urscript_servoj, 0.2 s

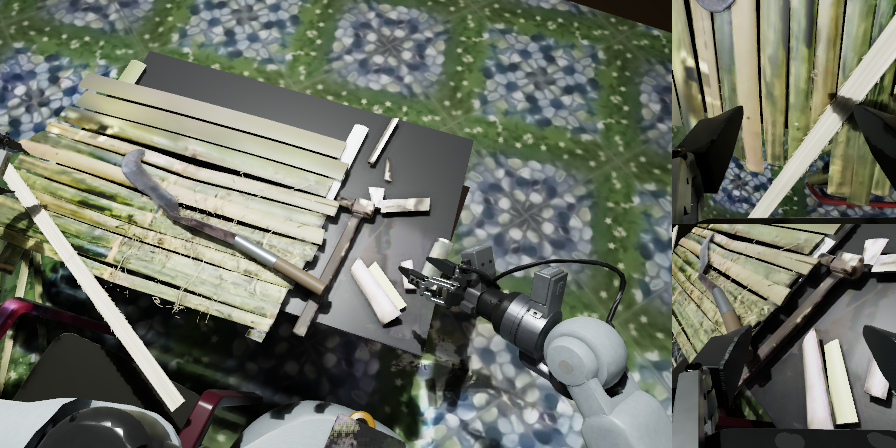R joints -43 40 -9 117 76 -41 -5, 402 19 122, 29 82 -50, 66 -54 -51, 73. L joints 152 -15 -118 -70 -4 -33 73, 278 750 146, 27 -4 -96, -96 -9 -27, 73. Camera 109 46 914, 36 15 -92, 39 -92 0
servoj([-0.7589, 0.7053, -0.1621, 2.0397, 1.3286, -0.7228, -0.0832]) # right
rq_move(66) # right
servoj([2.6556, -0.2626, -2.0597, -1.2293, -0.0757, -0.5794, 1.2681]) # left
rq_move(65) # left

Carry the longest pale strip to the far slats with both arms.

servoj([-0.5484, 0.7545, -0.4286, 2.0790, 1.2996, -0.7202, 0.0109]) # right
rq_move(81) # right
servoj([2.6713, -0.2398, -2.0361, -1.2068, 0.0458, -0.6515, 1.1966]) # left
rq_move(79) # left
